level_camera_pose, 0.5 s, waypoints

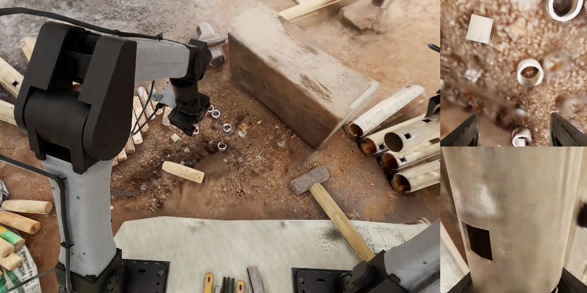R 510 494 295, 4 100 -1, 34 -2 -94, 49. L -85 576 346, -1 100 -1, 47 2 88, 52. Camera 646, -1 90 44, 100 2 0
R627623324504600499534498406049 L479644337499600499547502588052

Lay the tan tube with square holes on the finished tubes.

R632622326506600502534500406008 L478645341500600499549501587053
